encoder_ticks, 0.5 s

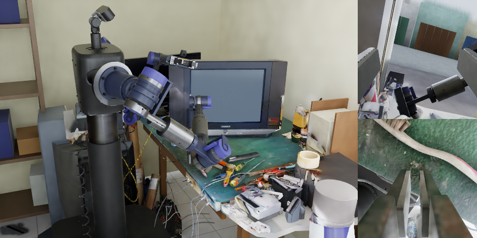R joints 141 -81 -134 -89 45 118 34, 349 -106 33, 0 -1 -100, 54 -84 1, 7. L joints 50 104 -65 -115 -53 60 0, 337 -94 525, 0 -99 14, -96 4 26, 64. Camera -344 -1654 876, 35 87 -34, 93 -38 0
3658,1128,527,1038,2559,3386,2435,7,2620,3235,1304,744,1444,2733,2049,64

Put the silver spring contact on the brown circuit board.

3669,1126,543,1025,2569,3412,2445,4,2616,3238,1305,742,1450,2735,2041,64
